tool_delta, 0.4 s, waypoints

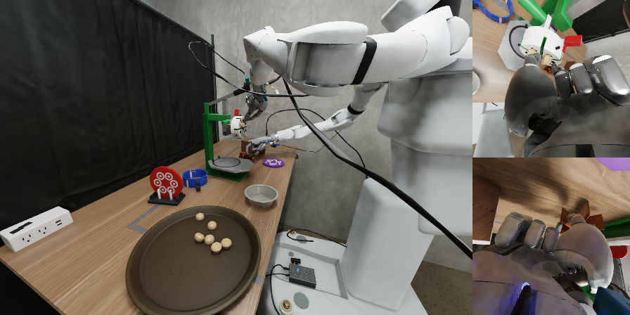R 93 367 1068, -50 81 -32, 76 23 -61, 21, tips -18 -141 242, -15 -169 241, -3 -140 142, 17 -141 135, 35 -148 125. L 45 97 810, -69 64 34, 45 0 89, 33, tips -61 144 223, -60 187 225, -30 149 127, -9 151 124, 10 157 116. Camera 407, 0 34 94, 100 1 0

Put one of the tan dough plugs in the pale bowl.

R492491444506504499502 L496501508500499500490t502503499i501497499
